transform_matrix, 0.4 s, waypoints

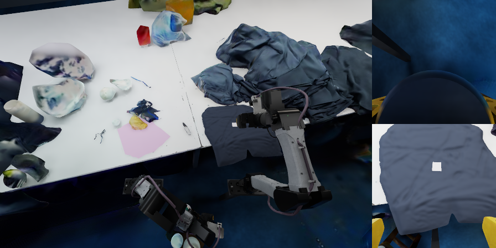R 258 -256 266, 48 4 -88, 9 -100 0, 93. L -187 -82 -82, -9 -56 -82, -99 15 0, 66. Camera -122 35 905, 49 2 -87, 1 -100 -2
right matrix: 0.874 0.093 0.477 0.258 0.082 -0.996 0.043 -0.256 0.479 0.002 -0.878 0.266; gripper: 0.093
left matrix: -0.119 -0.989 -0.085 -0.187 -0.815 0.147 -0.560 -0.082 0.566 0.003 -0.824 -0.082; gripper: 0.066

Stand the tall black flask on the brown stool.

right matrix: 0.870 0.094 0.483 0.268 0.083 -0.996 0.046 -0.256 0.486 0.000 -0.874 0.272; gripper: 0.094
left matrix: -0.180 -0.977 -0.116 -0.200 -0.808 0.214 -0.549 -0.081 0.561 -0.005 -0.828 -0.097; gripper: 0.025
